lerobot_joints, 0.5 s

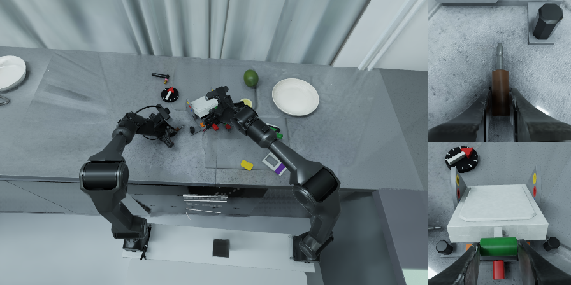R joints 44 108 -97 -10 38 13, 408 49 128, 59 40 -70, 57 -82 1, 32. L joints 6 97 -59 -48 45 89, 377 216 13, 37 -47 -80, -79 -61 -1, 13. Camera -115 28 873, 47 2 -88, 6 -100 1
{"right_j1.pos": 44.0, "right_j2.pos": 108.0, "right_j3.pos": -96.8, "right_j4.pos": -9.9, "right_j5.pos": 37.6, "right_j6.pos": 13.3, "right_grip.pos": 32, "left_j1.pos": 5.5, "left_j2.pos": 96.8, "left_j3.pos": -59.1, "left_j4.pos": -48.4, "left_j5.pos": 45.0, "left_j6.pos": 89.3, "left_grip.pos": 13}

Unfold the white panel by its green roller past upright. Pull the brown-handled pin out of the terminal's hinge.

{"right_j1.pos": 44.5, "right_j2.pos": 107.1, "right_j3.pos": -99.0, "right_j4.pos": -9.6, "right_j5.pos": 35.7, "right_j6.pos": 12.3, "right_grip.pos": 0, "left_j1.pos": 5.5, "left_j2.pos": 96.8, "left_j3.pos": -59.1, "left_j4.pos": -48.4, "left_j5.pos": 44.9, "left_j6.pos": 89.3, "left_grip.pos": 0}
